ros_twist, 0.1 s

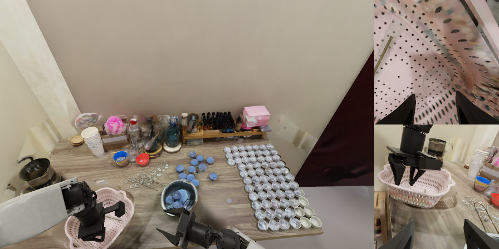R 411 146 128, 36 93 -10, 92 -33 20, 54. L 402 370 55, -14 -8 -99, -93 -33 16, 45. Base. Camera 156 58 748, 76 1 -64, 0 -100 -2

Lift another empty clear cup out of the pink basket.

right_twist: {linear: {x: 0.000, y: 0.000, z: 0.000}, angular: {x: 0.00, y: 0.00, z: 0.00}}
right_gripper: {position: 0.055}
left_twist: {linear: {x: -0.013, y: -0.008, z: -0.043}, angular: {x: 0.00, y: 0.00, z: 0.00}}
left_gripper: {position: 0.046}
cmd_vel: {linear: {x: 0.000, y: 0.000}, angular: {z: 0.00}}
